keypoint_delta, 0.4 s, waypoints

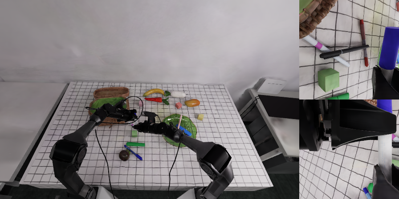R -49 756 397, -65 65 39, 76 60 27, 15. L -70 747 455, 61 74 27, 76 -65 7, 15. Camera 894, 2 78 63, 100 -3 0

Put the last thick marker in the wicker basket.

R499500499509507503487490496 L502503502495505498510493499
